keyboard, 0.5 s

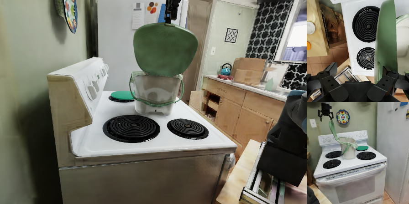R 53 -108 613, 2 98 -21, -11 21 97, 85. Camera 321, 3 32 95, 100 -10 0

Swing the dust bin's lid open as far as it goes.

> a17 r27 s93 k1 q3
